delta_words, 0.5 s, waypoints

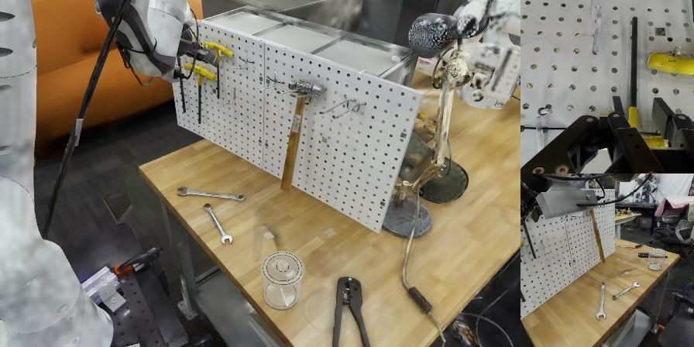R -139 425 990, 50 65 57, -76 1 65, 34. Camera 756, 0 64 77, 100 0 0

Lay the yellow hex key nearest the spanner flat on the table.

R right 15 down 30 away 20 tipaway 0 open 1
